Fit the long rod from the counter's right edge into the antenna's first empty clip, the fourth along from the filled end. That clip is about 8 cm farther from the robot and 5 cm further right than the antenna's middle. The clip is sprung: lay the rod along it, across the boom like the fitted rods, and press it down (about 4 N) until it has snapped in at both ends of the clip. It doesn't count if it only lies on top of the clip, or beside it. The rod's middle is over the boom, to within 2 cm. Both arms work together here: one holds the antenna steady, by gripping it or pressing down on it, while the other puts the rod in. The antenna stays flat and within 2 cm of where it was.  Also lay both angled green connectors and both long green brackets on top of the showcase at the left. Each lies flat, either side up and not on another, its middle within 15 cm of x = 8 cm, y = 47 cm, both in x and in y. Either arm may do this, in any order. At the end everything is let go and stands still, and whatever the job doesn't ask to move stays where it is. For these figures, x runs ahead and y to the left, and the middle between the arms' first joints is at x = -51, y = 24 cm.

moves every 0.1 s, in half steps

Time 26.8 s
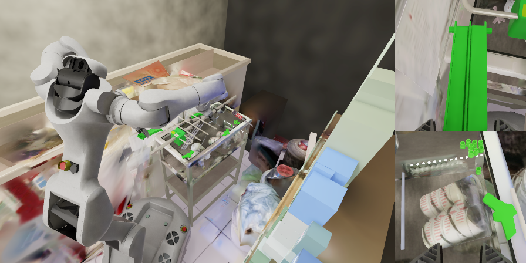C541 R527720532540586532559502419036e520610432 L415711491517594529584501446056e348575502

R462462507510492498500e506460500 L541368531514504488490
R460462508510492498500e504456505 L551368540518506486490
R453456522512492497500 L555368544520504485490e482404451
R446462522512490497500 L553370545520504485490e481410447
R446476516511488495500 L538388551519500488490
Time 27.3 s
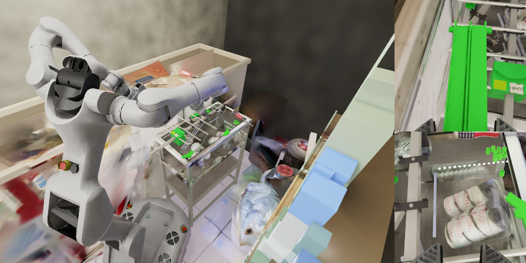C541 R516712534539582542565508425036e520604432 L427680500529586542582500443056e341554492

R446480516511488495500e489472520 L518408553513494490490
R443488519511490495500e481474527 L489436557508486494490
R436482533516488496500 L471450566507480495490e462466461
R435492531514486497500 L442474574503474497490e461474464
R436504522512486497500 L429480585503468497490
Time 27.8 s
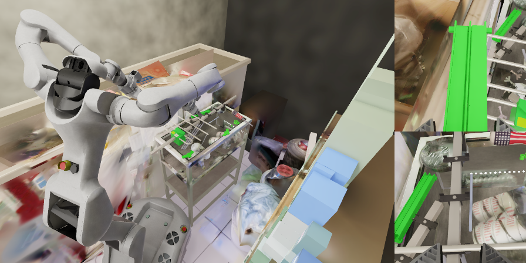C541 R502710539537576554573512433036e516602437 L420668515525582551590500456056e332547483

R434508523512486497500e471500534 L422488588501464497490
R433508521512488497500e465500536 L415496587499462498490
R432498528514486497500 L411500584497464499490
R432500528514486497500 L409502585498464501490e477496481
R437514526511488495500 L409500585498462501490e489490483
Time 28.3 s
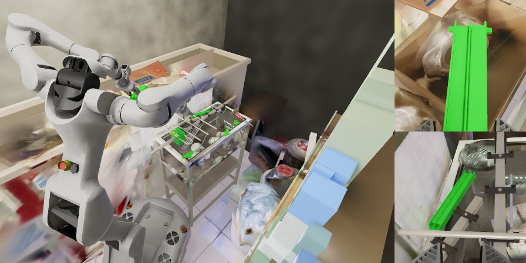C541 R486712545532569565580517443036e510605444 L398669536507583555599500486056e322549480

R440520529511488495500 L414498585497464499490
R455536533508492499500 L425502574497468499490
R466548538506494500500e458540524 L434510562497472499490e506494500
R480544534e463534520 L450532542498480501490e522496511
R487534527 L468542533500488500490
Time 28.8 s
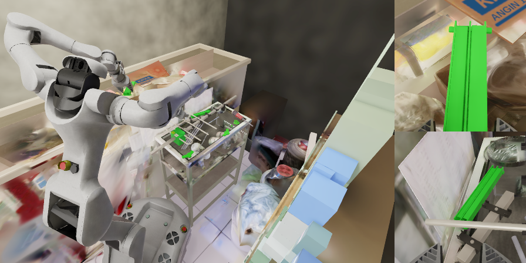C541 R478720553530564571584518448036e502613449 L382672551495584555600500509056e323549479

R495520513 L484550513498494501490
R493510503 L492546506
R494502502 L498528501
R494500502 L498512501e513496505
L499504503e511494500
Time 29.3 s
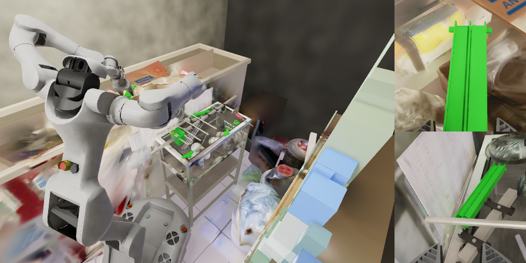C541 R478722554529564571584518448036e500615449 L380679552494584554599500511056e326551483

hold
hold
hold
hold
hold
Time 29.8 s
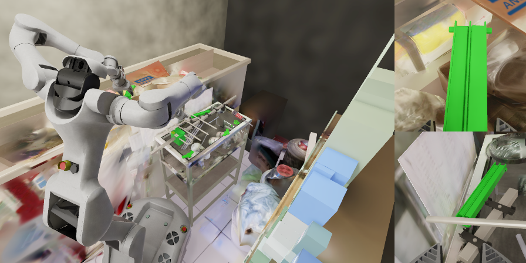C541 R477722554529564571584519448036e500616449 L380679553494584554599500511056e326550483

R502512510 L500500500500500500515
R502526521 L500500500500500500515
R506540534 L500486500500500500514
R509546542 L500472500
R512546545 L494450507
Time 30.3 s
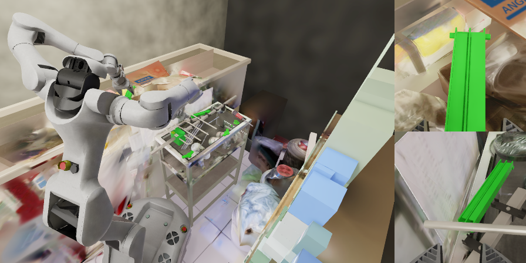C541 R479729562529564571584519448036e496623449 L380675553494584554599500511068e325549481

R512544545 L488434513498502501500
R512534539 L475434534496506500500
R510528530 L464442549491510499500
R509520527 L458448561488512498500
R507518523 L454452567486512497500
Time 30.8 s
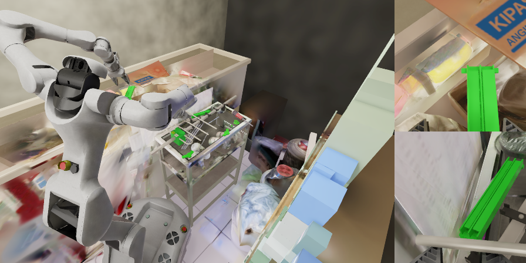C541 R482736571529564571584519448036e490631449 L373662563498588548600500504068e318546474

R505510511 L461466548488508498500e486514502
R501506502 L474478532494506500500e486518508
L485498511
L491502504
hold
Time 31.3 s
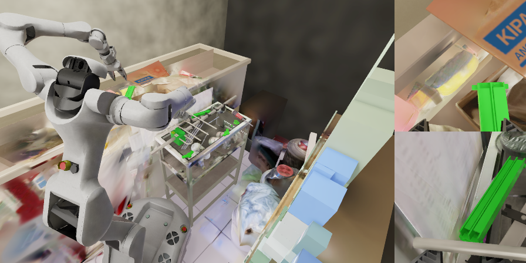C541 R483737572529564571584518448036e488632449 L369658569500590544600499501068e317548474

hold
hold
hold
hold
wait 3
R503502503
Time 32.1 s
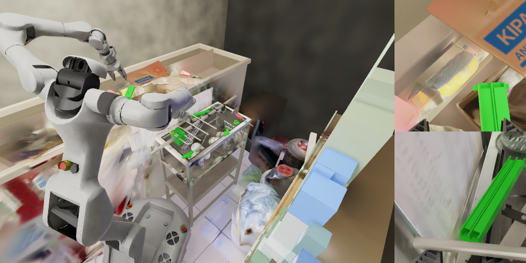C541 R483737572529564571584518448036e488633449 L368658569500590544600500501068e317548474

R506504504
R507506506
R505506507
R504504505
R504504505
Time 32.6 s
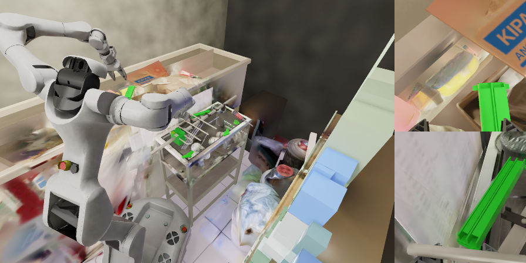C541 R484738573529564571584518449036e487634448 L368658569500590544600500501068e317548474

R507506506
R508506508
R507506506
R506504504500498500500
R506506504
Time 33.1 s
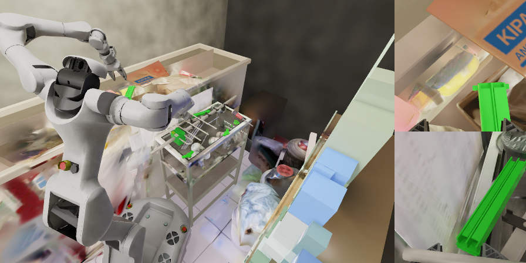C541 R485739575529564571584519449036e486636448 L368658569500590544600500501068e317548474

R511506506
R511506506
R507506506
R504504505
R504504505499500503500
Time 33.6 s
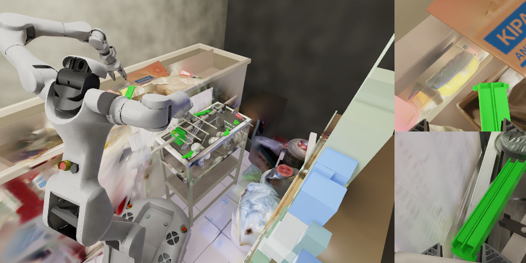C541 R487740576528564571584519449036e484638447 L368658569500590544600500501068e317548474

R507504506
R509506507
R509506507
R504506505
R504504505502500499507
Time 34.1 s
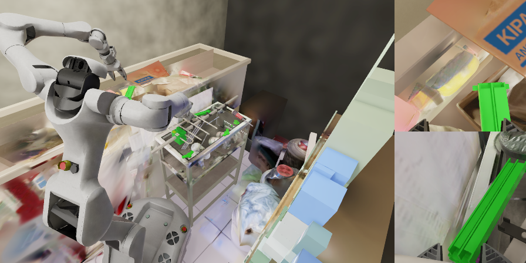C541 R489741578528565571584519449037e482640447 L368658569500590544600500501068e317548474

R505506507502498499507
R507506506502498499505
R505506502
R505508502
R506508504501500497500
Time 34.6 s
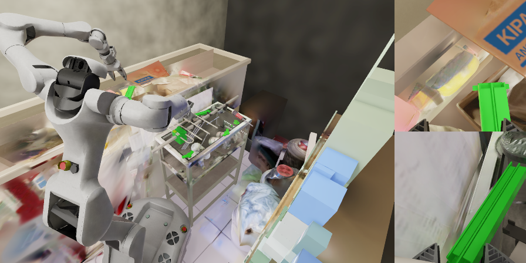C541 R491742580528563572584520450042e480643446 L368658569500590544600500501068e317548474

R506510504
R501508502
R500508500
R500506500
R500506500
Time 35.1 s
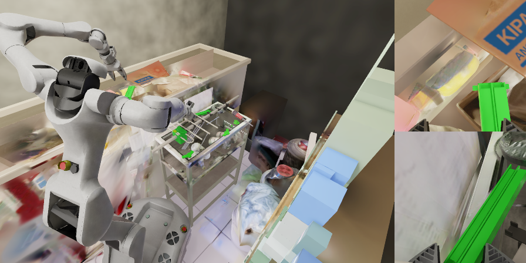C541 R492743581528563573584520450042e475646444 L368658569500590544600500501068e317548474

R497506499e489510494
R497504497499498498480
R497504497499498498480
R504502498500500500487e498504496
R506502498500502500491
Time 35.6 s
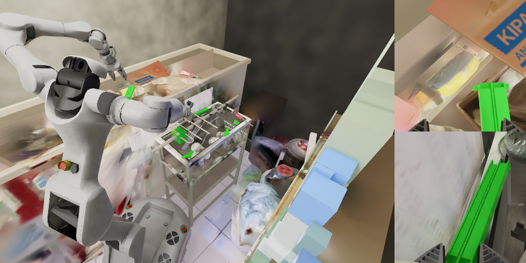C541 R491743581528563573585520451031e474647444 L368658569500590544600500501068e317548474

R507504495499502498491
R504500498499500498491
R497502499
hold
hold
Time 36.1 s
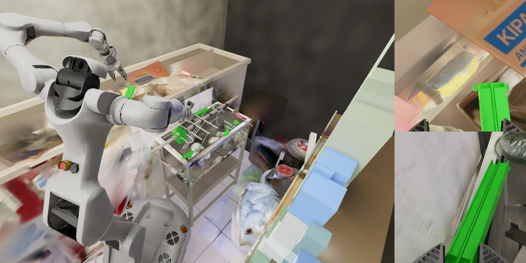C541 R492743581529563573585519450031e474647444 L368658569500590544600500501068e317548474

hold
R491496499
R486492497
R482486499501498502490
R483480501
R482472499504498500490
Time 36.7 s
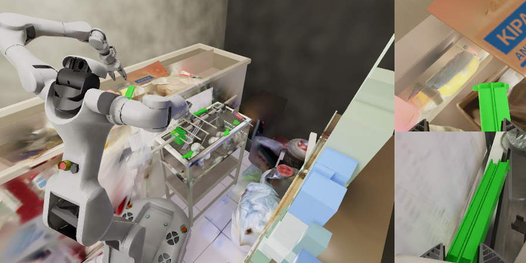C541 R487742579527564572585520451031e480642446 L368658569500590544600500501068e317548474

R480464499
R480458493502498499490
R478454489501496502490
R479454487496494506490
R481454486492492508490
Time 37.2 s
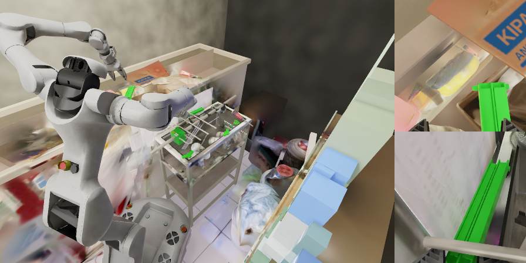C541 R480736574522567571586521454031e490631448 L368658569500590544600500501068e317548474

R482454482487492512490
R478454479487492516490e553446493
R479452476482492520490e553450487
R485458469479494524490
R487456469479496524490
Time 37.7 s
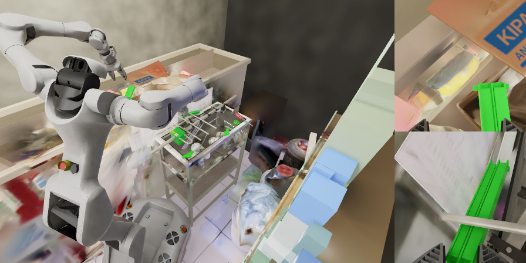C541 R474729565506581559585527454031e502619447 L368658569500590544600500501069e317548474

R482454471479494524490
R477452464487494516490
R481450458496496510490e544480469
R475452445500498504490e550486458
R480456437
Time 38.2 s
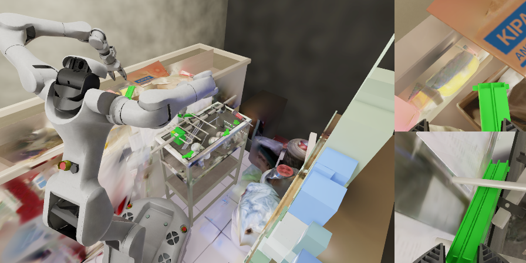C541 R467721551495586550583532455031e512612441 L368658569500590544600500501069e317548474

R476452436503498501490
R476446441
R485444448e538486456
R485438454506500500490e533488458
R491418467508500499490
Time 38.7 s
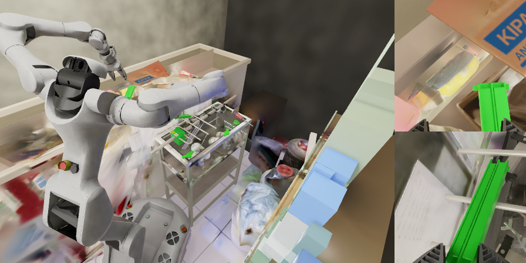C541 R461710534493586551584532456030e520606431 L368658569500590544600500501069e317548474

R498398475509500496490
R497374482515502489490
R491362478521502487490
R476364473525498483490
R471372471528498480490
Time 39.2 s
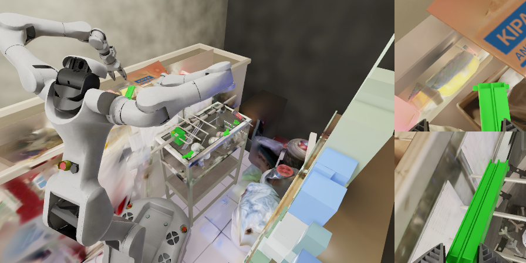C541 R458683524503579561588528460030e524595426 L368658569500590544600500501069e317548474

R458394476527494480490
R446412483525490483490e458400541
R432428504523482488490
R420434520520474492490
R404464531513468495490e464460532
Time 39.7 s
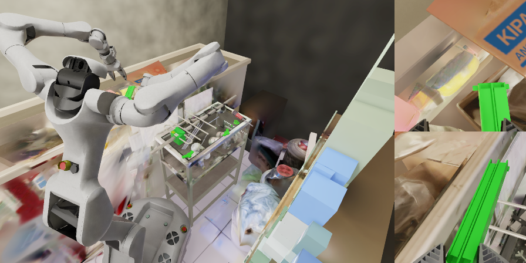C541 R443669521502569573595522476030e517580434 L368658569500590544600500501069e317548474

R390480539512462497490e460466534
R389488546509460496490
R389492546507458497490
R385492547508458499490
R386494545508460499490
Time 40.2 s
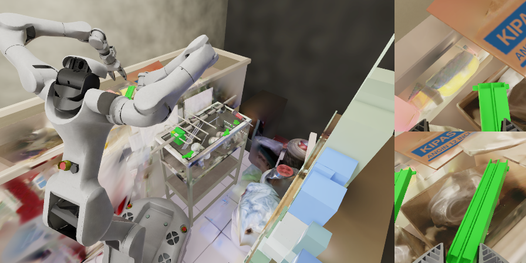C541 R417668531478565573597521511030e509577441 L368658569500590544600500501069e317548474

R399498537506464500490
R413502531506468498490
R438520523506478498490
R453536517504486500490e486548523
R473544507503492501490e496552517
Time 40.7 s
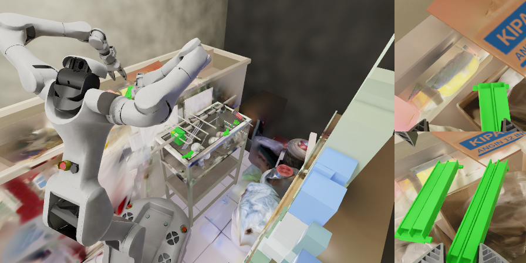C541 R402674537465563569594519530030e503582447 L368658569500590544600500501069e317548474

R484538502
R493518503
R494498507
R493492505
R493492505
R495492504
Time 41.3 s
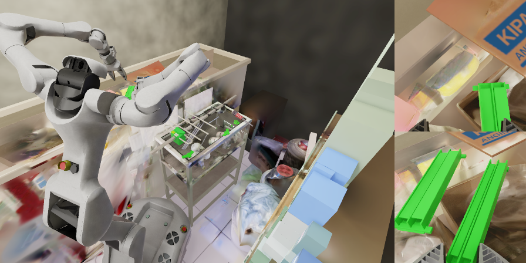C541 R401678537464563569593519531030e503586449 L368658569500590544600500501069e317548474

R495492504
R497494503
R497494503
R499496503
R499496503
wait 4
R500500500500500500514
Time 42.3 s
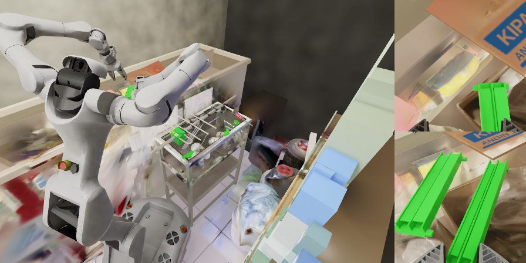C541 R401678537464563569593519531031e503586449 L368658569500590544600500501069e317548474

R500500500500500500512
R500500500500500500510
hold
hold
hold
R501484497
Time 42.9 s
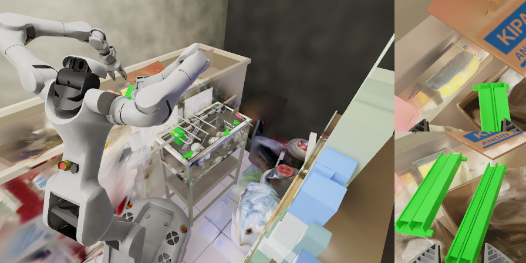C541 R401677538464562569593519531040e503585448 L368658569500590544600500501069e317548474

R502470495
R511450485497502499500
R519438479
R536450477497508499500e532476467
R551470471493512499500e535490468
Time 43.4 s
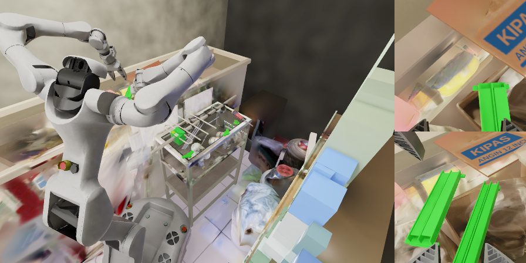C541 R405665534466563570594520527040e507579443 L368658569500590544600500501069e317548474

R572500455487522499500
R591512448486528497500
R601518441484532498500
R610522437482536499500
R610528435482536499500
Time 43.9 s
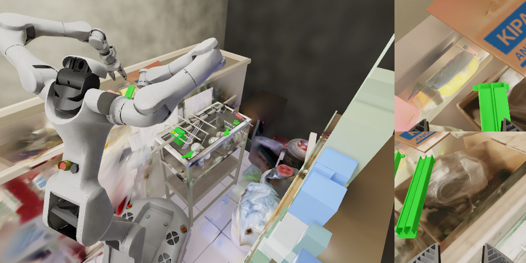C541 R428669520485573567598520500040e516578434 L368658569500590544600500501069e317548474

R606534432484536498500
R600544428484536498507
R596550424482536499507e518496471
R590560420483534501505e514494477
R585560424485534500500
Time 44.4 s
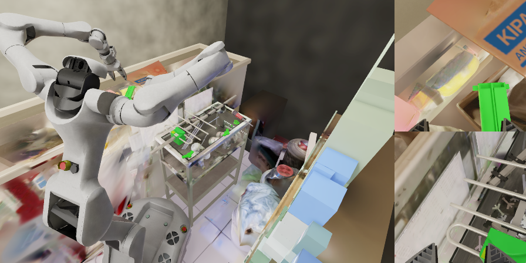C541 R452681502505582557593517468046e521579427 L368658569500590544600500501069e317548474

R578566421484534498500
R575576415482532499500
R573580414482530499500e504516498
R572578416482532499500e503514501
R570576417485532500500
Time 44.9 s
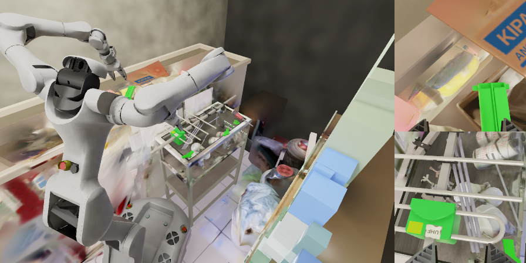C541 R471699483521589541580509441046e523584426 L368658569500590544600500501069e317548474

R571578415485532500500
R560578426485528500500
R552576437487524499500e497528510
R537584459490520497500e486536529
R522586480494514496500
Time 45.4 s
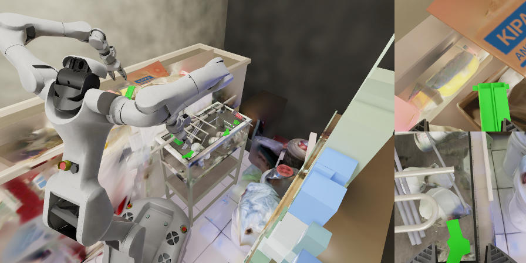C541 R484718470529592528565502424046e523593428 L368658569500590544600500501069e317548474

R505596496497508497500
R492598508
R487576510e468556539
R489554505499500498500e471536534
R493524505
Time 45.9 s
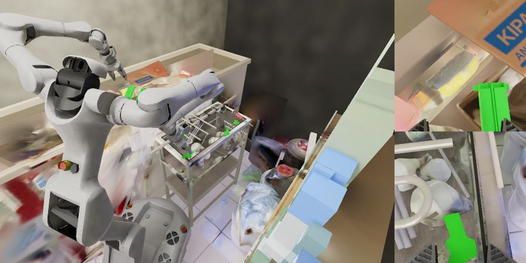C541 R484735472531591526563501423046e518606435 L368658569500590544600500501069e317548474

R497510497
R498504496
R500502496
R500502496
R500502496
hold
R502504499
R503508501
R503510503
R501512502498498501500
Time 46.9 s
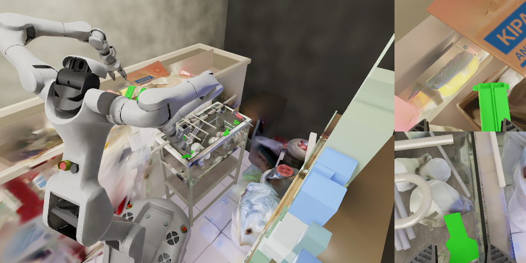C541 R484737473531591527563501423046e517608436 L368658569500590544600500501069e317548474

R501512502
R503512501
R503510501500498500500
R503510501
R503510501
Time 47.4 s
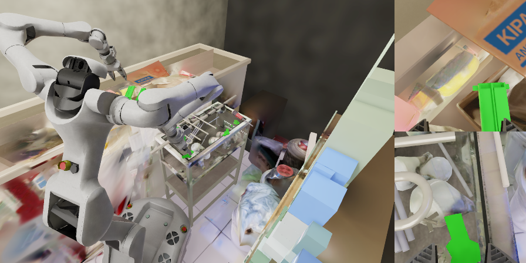C541 R484739474531591527564501423046e517609436 L368658569500590544600500501069e317548474

R503512503
R503510501
R503510501
R503512501
R503512501
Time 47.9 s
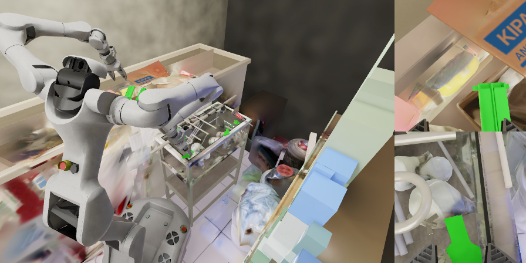C541 R485741474531591527564501423046e517610435 L368658569500590544600500501069e317548474

R503510501
R503510501
R503512501
R503514501
R503510501
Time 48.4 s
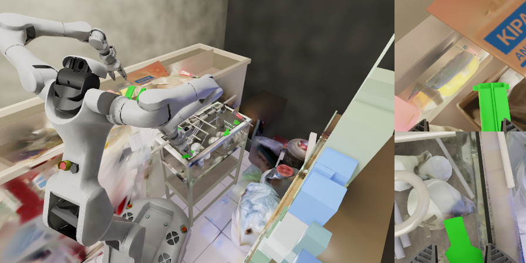C541 R486743475531591527564501423046e517611435 L368658569500590544600500501069e317548474

R500508500
R499506498
R499504498
hold
hold
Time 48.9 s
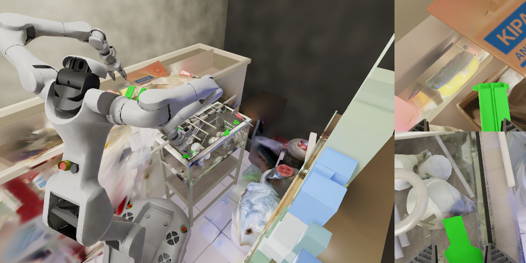C541 R486744475531591527564501423046e517612435 L368658569500590544600500501069e317548474

R500502500500498500460
R500502500500498500460
R500502500500498500462
R500502500500498500462
R500500500500500500462
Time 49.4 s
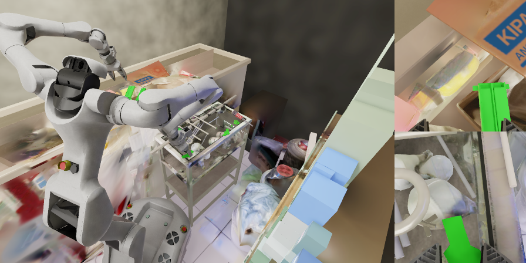C541 R486744475531591527565501424038e517611435 L368658569500590544600500501069e317548474

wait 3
R505486496
R510472492
R514436488496500502490
R518408486
R517386493499500503490
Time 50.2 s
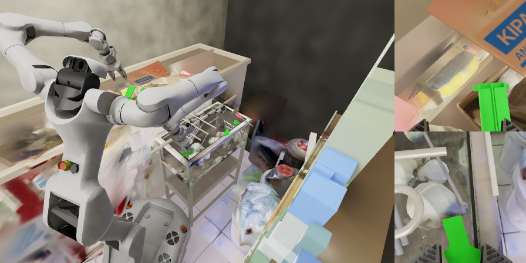C541 R488732472529592525565500424038e521600431 L368658569500590544600500501069e317548474

R511380500
R499394513501496502490
R490412523500494500490
R468422543502486499490
R452426557502478499490
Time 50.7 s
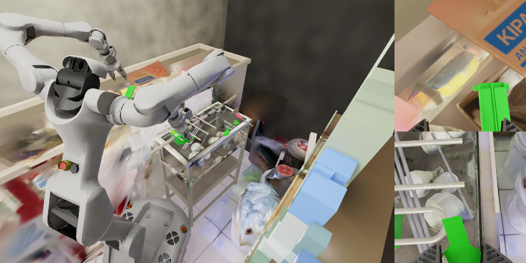C541 R484710477526593527570500429038e523583426 L368658569500590544600500501069e317548474

R442426563502474499490
R438422571502472499490
R437420573501470497490
R437418573501470497490
R435420574501470497490
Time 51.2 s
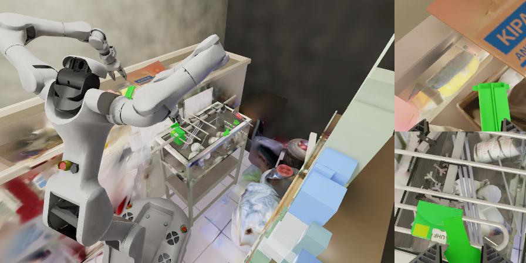C541 R467691494518593533586501449038e517573430 L368658569500590544600500501069e317548474

R435422574503472497490
R434428577503472497490
R431432578501470497490
R427442580501470497490
R422450584502470499490
